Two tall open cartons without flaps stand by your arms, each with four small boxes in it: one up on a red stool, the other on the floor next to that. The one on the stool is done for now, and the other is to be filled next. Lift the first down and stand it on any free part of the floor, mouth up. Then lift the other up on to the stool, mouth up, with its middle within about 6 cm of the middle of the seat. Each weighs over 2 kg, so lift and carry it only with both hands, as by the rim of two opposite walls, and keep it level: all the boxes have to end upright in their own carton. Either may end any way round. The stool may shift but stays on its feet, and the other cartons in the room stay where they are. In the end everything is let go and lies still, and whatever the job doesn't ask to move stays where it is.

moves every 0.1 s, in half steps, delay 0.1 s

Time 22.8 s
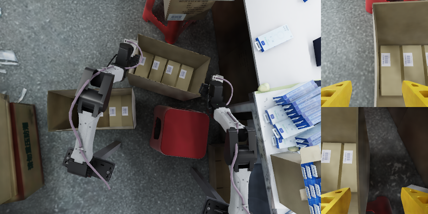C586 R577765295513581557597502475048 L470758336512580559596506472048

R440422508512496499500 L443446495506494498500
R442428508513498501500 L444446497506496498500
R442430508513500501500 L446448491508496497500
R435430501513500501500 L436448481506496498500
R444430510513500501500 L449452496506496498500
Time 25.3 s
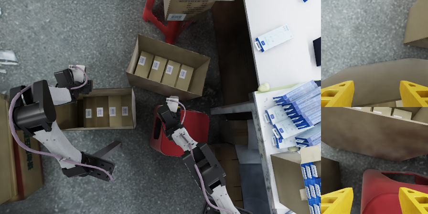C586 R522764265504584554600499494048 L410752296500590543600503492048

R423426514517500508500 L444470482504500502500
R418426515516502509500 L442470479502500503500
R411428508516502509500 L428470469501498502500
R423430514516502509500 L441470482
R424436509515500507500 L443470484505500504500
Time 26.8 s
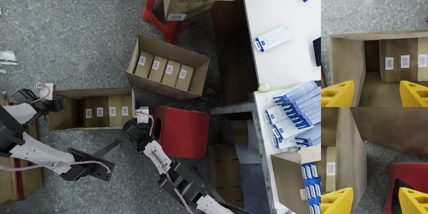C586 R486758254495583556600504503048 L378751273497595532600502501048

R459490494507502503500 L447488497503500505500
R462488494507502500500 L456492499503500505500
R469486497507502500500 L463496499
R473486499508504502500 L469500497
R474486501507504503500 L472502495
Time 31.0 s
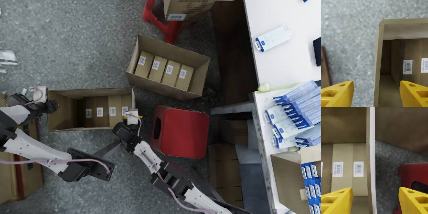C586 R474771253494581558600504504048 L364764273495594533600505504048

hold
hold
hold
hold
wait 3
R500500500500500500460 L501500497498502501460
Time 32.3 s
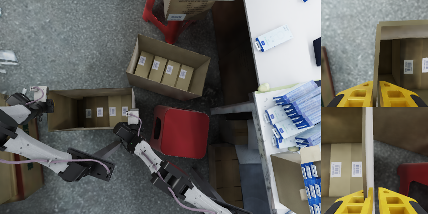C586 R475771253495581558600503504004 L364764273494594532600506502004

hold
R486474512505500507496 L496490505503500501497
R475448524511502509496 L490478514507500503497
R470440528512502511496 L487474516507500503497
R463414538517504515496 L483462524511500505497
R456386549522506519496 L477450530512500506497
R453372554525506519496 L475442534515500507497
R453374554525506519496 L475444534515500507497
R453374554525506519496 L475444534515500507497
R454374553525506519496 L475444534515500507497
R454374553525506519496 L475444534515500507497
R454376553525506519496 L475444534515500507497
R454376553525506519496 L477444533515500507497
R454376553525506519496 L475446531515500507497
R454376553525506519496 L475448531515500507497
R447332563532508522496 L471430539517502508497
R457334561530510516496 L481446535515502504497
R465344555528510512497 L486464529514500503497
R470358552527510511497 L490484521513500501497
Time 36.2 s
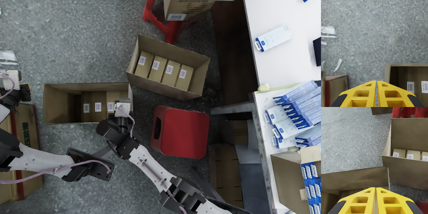C586 R466716269491557582598520497000 L356727288487582555599513505000

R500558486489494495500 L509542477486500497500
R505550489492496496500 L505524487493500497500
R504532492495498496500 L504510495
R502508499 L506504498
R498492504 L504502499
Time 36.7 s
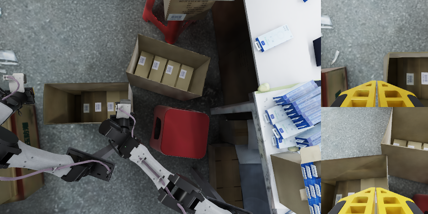C586 R466724267490562578598517499000 L357732285487585550599512504000

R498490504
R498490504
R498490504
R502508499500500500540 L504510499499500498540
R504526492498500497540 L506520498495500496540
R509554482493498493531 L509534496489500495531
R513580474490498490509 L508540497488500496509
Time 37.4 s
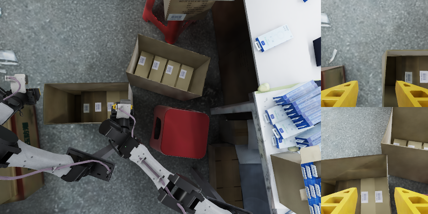C586 R466725267490562577599517499044 L359735284490587547600509504044

R512580472490498490500 L499526503491502501500
R513586467489496491500 L495520511491502501500
R509586464489496491500 L490520514492502503500
R508584463487496492500 L489522515492502503500
R508578465487496492500 L492522513492502503500
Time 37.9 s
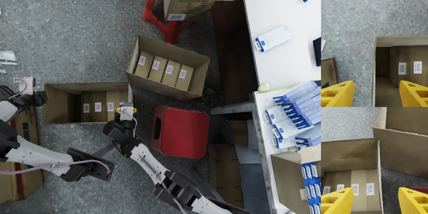C586 R469739263493567574599510500047 L362743281494591540600505503047

R506566469489496495500 L490516514493502505500
R502550474492498496500 L487508516496502505500
R501542477493498497500 L485504517496502505500
R501536480493498497500 L485500517499502506500
R499528484 L484498519499502506500
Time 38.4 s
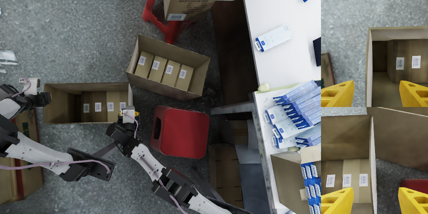C586 R471751258495572570600506501047 L363749280497594534600503502047

R498524487 L486498519499502506500
R498522487496498498500 L485498520500502507500
R497524485 L486498519499502506500
R495522486 L485498517
R494516487 L484496519502502506500
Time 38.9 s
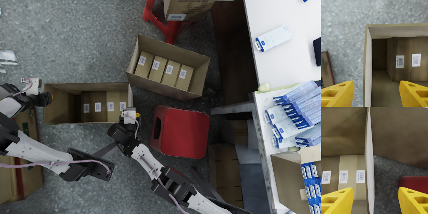C586 R472755257496573568600504501047 L364751280497595532600502502047

R492510491 L484492519502502506500
R491504494 L485490520502502506500
R492504496 L483488521505502507500
R492504496 L485490520505502507500
R492504496 L485490520503502505500
R492502496 L485490517503502505500
R492498498 L489492512
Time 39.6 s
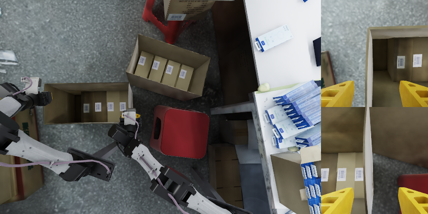C586 R472757255496574567600503501047 L362750282496594533600504501047

R494494502
R495494503
R496494505
R498496504
hold
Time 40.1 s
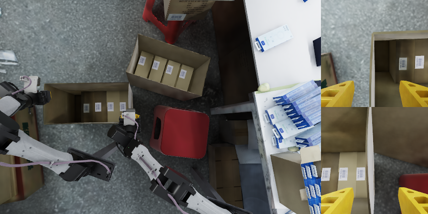C586 R471756255495573568600505502047 L362750282496594533600504501047

hold
hold
R498522504499500498500 L499520506
R496540505 L497538509
R499540503 L498538508
R506546498494500495500 L501538504
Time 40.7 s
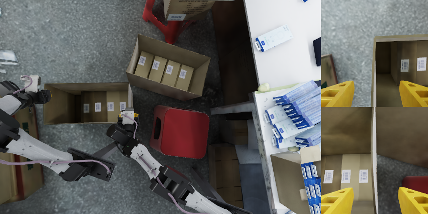C586 R470760257495573568600506502047 L362754283496594533600504500047

R503538501495500496500 L496530508499498503500
R497530507 L492528510
R499526506 L497528507
R502524503 L498524504
R505518504 L497518502
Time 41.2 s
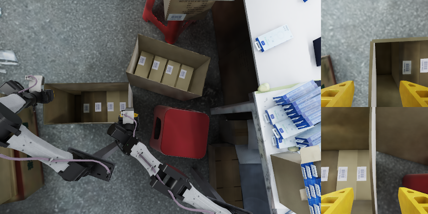C586 R469766257495574567600505502047 L361760285495595532600505499047

R507518503 L495516503
R505516504 L496516505
R505518504 L496518505
R507518503 L499518503
R508514502 L499512503
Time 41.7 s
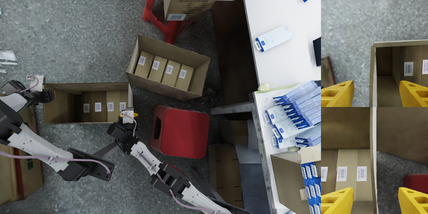C586 R468769257495574567600505502047 L361763285495595532600506499047

R508508502 L500506500
R507504503
R508506502
R508506502
R510506500
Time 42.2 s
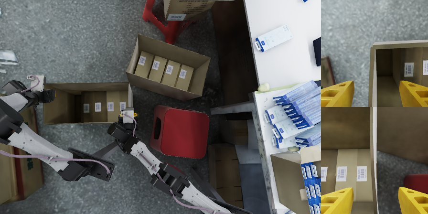C586 R468770257495574567600505502047 L360763286495594532600506500047

R506504501
R506504501 L502504499
R504504499 L502504499
R503502498
R503504498
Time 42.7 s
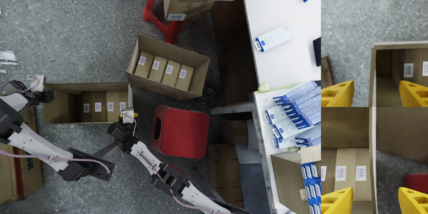C586 R468770257495574567600505502047 L361764285495595532600505501047

R503504498
R503504498
R503504498
R503504498
R503502498
R503502498
R503502498
R503504498499500498460 L500498500500500500460
R503504498499500498460 L500500500500500500460
R502502499499500498475 L500500500500500500475
R497500499500498500493 L504500499501502497494
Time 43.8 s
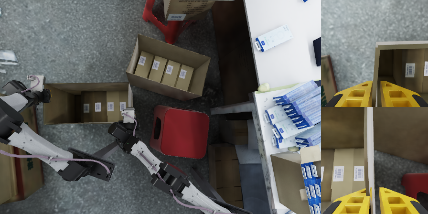C586 R470770257497574567600503501005 L360764286493595532600507501004

R496500501 L507500500
L507500500
L507500500
R486474512506500505496 L501488509504502499496
R475448524511502509496 L492478517508502502496
R472436529514502510496 L490472521510502500496
R464410539520504515496 L485460527512502504496
R456384549525506519496 L479448536516502506496
R453370554528508520496 L477442540518502505496
R454372553528508520496 L477444540516502506496
R454372553528508520496 L477444540516502506496
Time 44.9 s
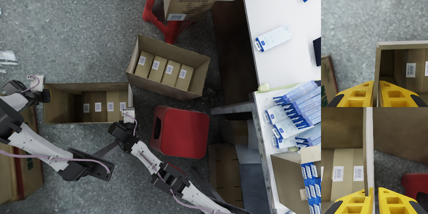C586 R470770257497574567600503501004 L360764286493594532600507501004

R454372553528508520496 L477444540516502506496
R454372553526508521496 L477444540516502506496
R454372553528508520496 L477444540516502506496
R454372553528508520496 L476444539516502506496
R454372553526508521496 L477446537516502506496
R454372553526508521496 L477446537516502506496
R453372552528506520496 L479448536516502506496
R453372552528506520496 L478448535516502506496
R453374552527506518496 L478452532513500505496
R454372549527508518496 L478456532513500505496
R455372548526508516496 L480462528513500505497
R500500500500500500496 L500500500500500500496
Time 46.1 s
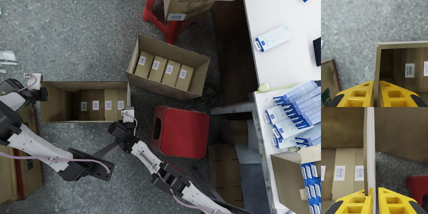C586 R467769259493572569600509501004 L358757289492593536600509498004

R500500500500500500497 L500500500500500500497
R497496499 L499504496
R497498499 L498504494
R497496499 L498504494
R497496499 L497504495
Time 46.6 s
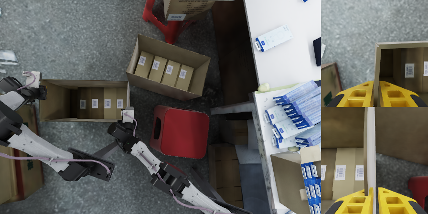C586 R467769259493572569600509500004 L358757290492593537600509497004

R498496501 L498504497
R498496501 L497504495
R498496501 L498504497
R497496499 L498504497
R498496501 L498504497
R498496501 L498504497
R498496501 L498504497
R498496501 L498504497
R498496501 L498502497
R505450497 L507480493497498499496
R510406490498500497497 L514456488496498498496
R516360489497502492496 L519420482495498496496
R511326495500502493496 L517384486496496498496
R502360506507500495496 L509402499
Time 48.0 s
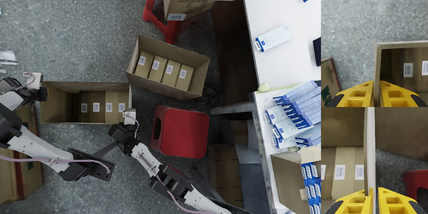C586 R471758254494576564600508500004 L362749286495595531600506496004

R509364506508502494497 L518398498503498501496
R522372497506502491497 L535402488498498494496
R521394495504502492497 L535434483495498493496
R513426498506500491497 L526468485495496493496
R513468501505500489497 L523504487495496493496
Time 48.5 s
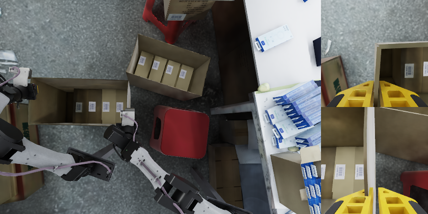C586 R471738255494575565600509499004 L362728287493594534600509496004

R513482498503500491497 L523522487494496492496
R513482498503500491497 L521524485494496492496
R513482498503500491497 L521524485494496492496
R508478502504500492497 L520520486494496492496
R505478504505500494497 L516516489494496492497
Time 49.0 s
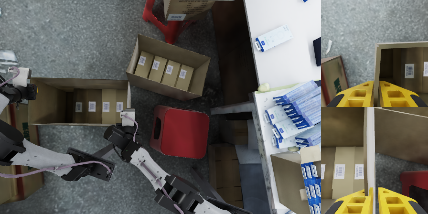C586 R472739254495576565600508499004 L363729286493594533600508496004

R503478505507500495496 L513514491495496493496
R502482506507500495496 L510512493497496495497
R502484506507500495496 L510512493497496495497
R500486507505500497496 L508510494497496495496
R499488506505500497496 L507510493495496496497
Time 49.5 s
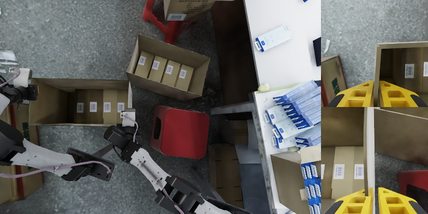C586 R473738254496576565600506499004 L364729286494594533600507497004

R497490507 L505510494496496498496
R496492505 L504510492496496498496
R496492505 L504510492496496498497
R496492505 L503510493
R496492505 L503510493
R496494505 L503510493
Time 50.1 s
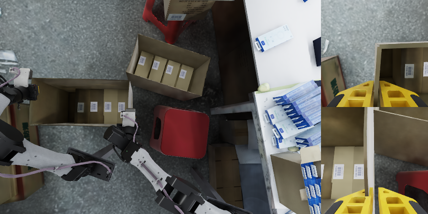C586 R473737254497576565600505499004 L364729286495594534600506497004

R496494505 L501508494
R495494503 L501508494
R495496503 L501508494
R495496503 L501508494
R495498503 L501508494
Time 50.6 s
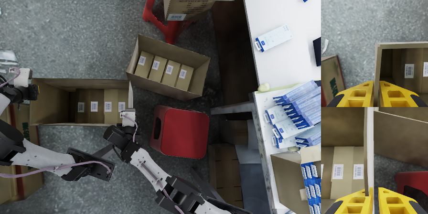C586 R473737254498576565600504499004 L364729286495594533600506498004

R496498501 L501508494
R496498501 L501508494
R496498501 L501508494
R496500501 L501508494
R496498501 L501508494
R496500501 L501506494
R496498501 L501506494
L501506494
R496500501 L499504496
L501504494
R496500501 L501504497
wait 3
R499478498 L503480498
R503458498 L507458500498504501496
R508422494499504503496 L509422503
R512386492501504504496 L514384510501506502496
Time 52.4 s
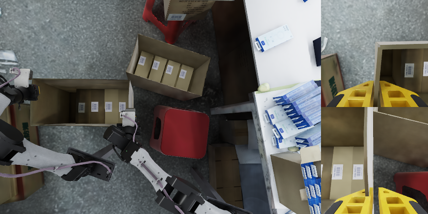C586 R475737254500576565600501499005 L365730283495596529600505499004

R510344493503506508495 L517338525508508504496
R502366499506506513495 L511352541518510505496
R506360501509508513495 L515338550523512506496
R509354499508508512495 L522334550522514504496
R507376493504506512495 L519364542519514504496
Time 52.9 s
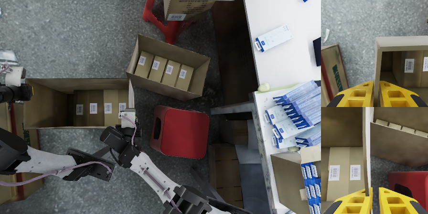C586 R477717253503576565600498498005 L368711283496597525600505499004

R507362493504506512495 L518348536521512505496
R503356493505506514495 L516332537521512505496
R498378497504506517495 L510350539520512508496
R499364496507506517495 L513330540524512510496
R496398498506504515495 L509362538524510510496
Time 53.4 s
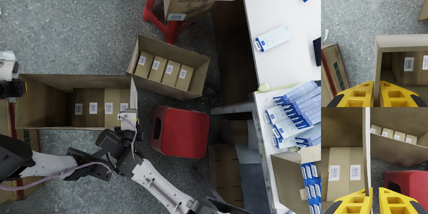C586 R480699252505576564600496496005 L371695284498597523600503497004

R503376493504506517495 L515344536523512509496
R508352490503506515495 L522324531523512509496
R505374489503504515495 L519344531523512509496
R510370490506504515495 L523336530526512509496
R515364490505506514495 L530324530526512509496
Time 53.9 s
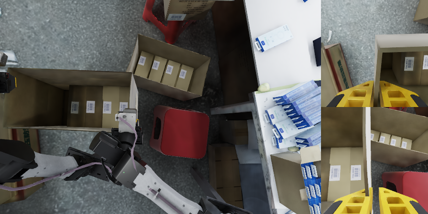C586 R481681251507576564600496494005 L373678285499598522600502495004

R510386490503506515495 L525348529524510510496
R524394489505506514495 L538356527526510509496
R537410487501506512496 L555358523523512509496
R565404477499506513496 L581348515521512510496
R588404473496504512496 L605358508520510508496
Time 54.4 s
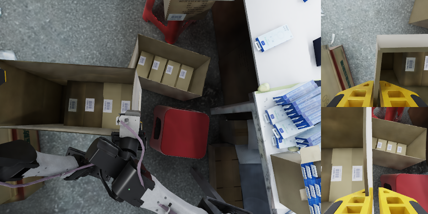C586 R487660248507575566600498491005 L380657286498597523600504493004

R601430474497504509496 L616392503519510506496
R600444472498502508496 L611406496521508505496
R592458471500500510496 L600414487523506509496
R584478471497498509496 L593430480521504510496
R581492469495498511496 L591444477517504510496
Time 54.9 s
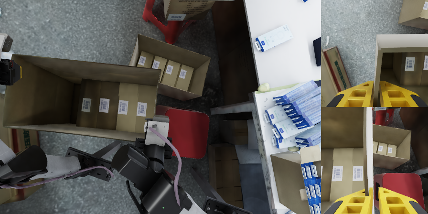C586 R508650245509574566599498489005 L402648286500597524599502490004

R579502470494498512496 L589452478517504510496
R549506476492496513496 L557456485517502510496
R547506477493496515496 L556456483517502510496
R552510477493496515496 L563456486518502512496
R566512472493496515496 L577458481518502512496
